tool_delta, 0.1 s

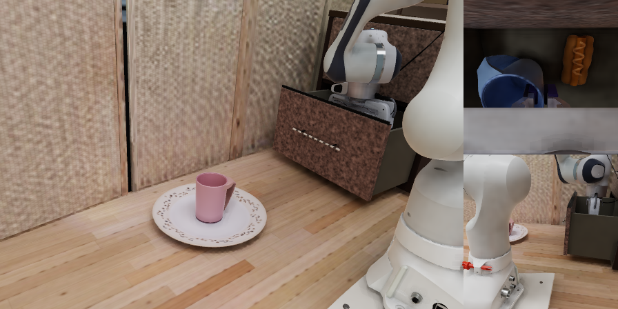R 392 363 998, 5 100 -7, -58 8 81, 9. Camera 505, 3 41 91, 100 -9 0

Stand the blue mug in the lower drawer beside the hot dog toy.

R501497508499500500491
